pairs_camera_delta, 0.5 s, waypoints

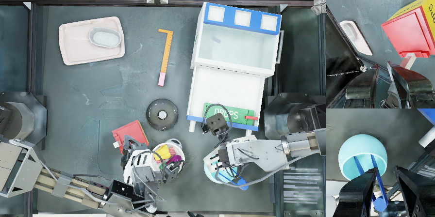R 208 146 739, 22 19 96, 89 -45 -12, 25. L -101 90 690, -27 -63 73, -22 78 59, 9. Camera 861, 3 -6 -100

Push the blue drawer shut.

R: position x=+10 y=-27 z=+4 rotation rx=+17.7 ry=-6.3 rz=+14.3 grip=-22 | L: position x=+25 y=-21 z=+31 rotation rx=-5.4 ry=+8.6 rz=-20.3 grip=+14
